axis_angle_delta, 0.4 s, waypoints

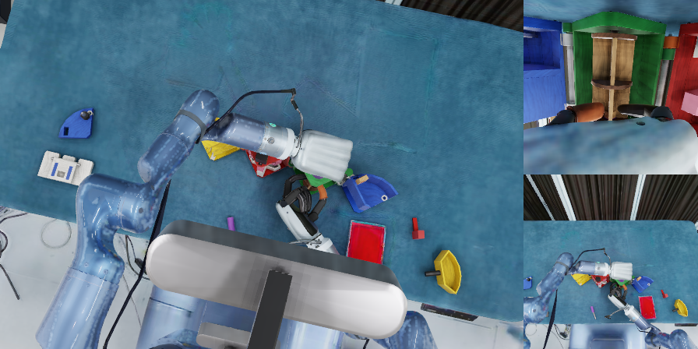R 417 -75 95, 96 -29 -1, 29 96 -5, 16, tips 4 103 105, -8 119 132, -13 79 74, -29 85 66, -47 88 59. L 430 -78 150, -7 -1 -100, -7 -100 1, 31, tips -2 100 115, 15 130 135, 23 76 92, 36 81 76, 55 87 71. Camera 216 -5 1103, 18 4 -98, 23 -97 0

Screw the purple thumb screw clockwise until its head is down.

right position: 0.0 0.0 0.1; rotation: -0.26 0.31 0.92 0.7; gripper: 2.4; thumb: 0.0 0.0 0.0; index: 0.0 0.0 0.0; little: 0.0 0.0 0.0
left position: 0.0 0.0 0.0; rotation: -0.33 -0.13 -0.94 0.5; gripper: 4.8; thumb: 0.1 -0.2 0.3; index: 0.0 0.4 0.1; middle: 0.0 0.0 0.0
